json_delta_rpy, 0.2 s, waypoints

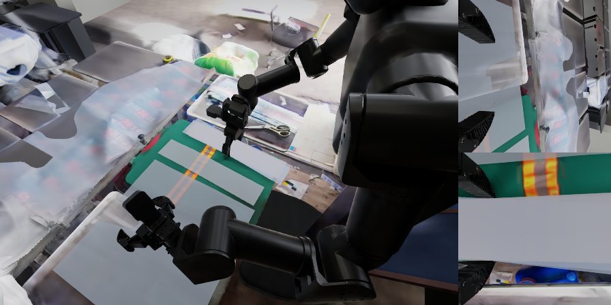R 352 -130 -8, 2 1 -100, -19 -98 -1, 96. L 480 334 166, 79 -22 -57, -28 -96 -1, 105. Camera 146 478 799, 21 -57 -79, -94 -35 1

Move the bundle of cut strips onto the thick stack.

{"right": {"position": {"x": -2.2, "y": -1.6, "z": 12.6}, "rotation": {"roll": -0.5, "pitch": -0.1, "yaw": 0.0}, "grip": 0.76}}
